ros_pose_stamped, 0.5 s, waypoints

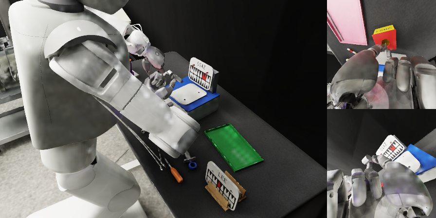R 398 16 227, 90 9 43, 18 -97 -17, 7, tips -44 -86 191, -43 -100 192, -30 -74 98, -9 -79 96, 11 -86 85. L 432 218 88, 7 10 -99, 87 -49 1, 7, tips -44 87 191, -46 103 193, -25 80 101, -5 81 94, 14 86 83. Camera -126 -782 819, 40 66 -63, 86 -52 0
right_pose: {position: {x: 0.3980, y: 0.0160, z: 0.2272}, orientation: {x: -0.532, y: 0.024, z: -0.838, w: 0.121}}
right_gripper: {position: 0.0067}
right_thumb: {thumb_x: -0.0441, thumb_y: -0.0865, thumb_z: 0.1906}
right_index: {index_x: -0.0434, index_y: -0.0999, index_z: 0.1915}
right_middle: {middle_x: -0.0300, middle_y: -0.0740, middle_z: 0.0981}
right_ring: {ring_x: -0.0090, ring_y: -0.0795, ring_z: 0.0957}
right_little: {little_x: 0.0110, little_y: -0.0862, little_z: 0.0846}
left_pose: {position: {x: 0.4319, y: 0.2183, z: 0.0878}, orientation: {x: -0.862, y: -0.502, z: -0.056, w: 0.025}}
left_gripper: {position: 0.0068}
left_thumb: {thumb_x: -0.0441, thumb_y: 0.0867, thumb_z: 0.1908}
left_index: {index_x: -0.0458, index_y: 0.1034, index_z: 0.1932}
left_middle: {middle_x: -0.0251, middle_y: 0.0798, middle_z: 0.1010}
left_ring: {ring_x: -0.0046, ring_y: 0.0814, ring_z: 0.0937}
left_little: {little_x: 0.0136, little_y: 0.0861, little_z: 0.0832}

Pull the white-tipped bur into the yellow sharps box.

right_pose: {position: {x: 0.3981, y: 0.0158, z: 0.2274}, orientation: {x: -0.532, y: 0.024, z: -0.838, w: 0.120}}
right_gripper: {position: 0.0000}
right_thumb: {thumb_x: -0.0442, thumb_y: -0.0863, thumb_z: 0.1908}
right_index: {index_x: -0.0434, index_y: -0.1000, index_z: 0.1916}
left_pose: {position: {x: 0.4312, y: 0.2184, z: 0.0721}, orientation: {x: -0.862, y: -0.503, z: -0.055, w: 0.025}}
left_gripper: {position: 0.0000}
left_thumb: {thumb_x: -0.0441, thumb_y: 0.0867, thumb_z: 0.1909}
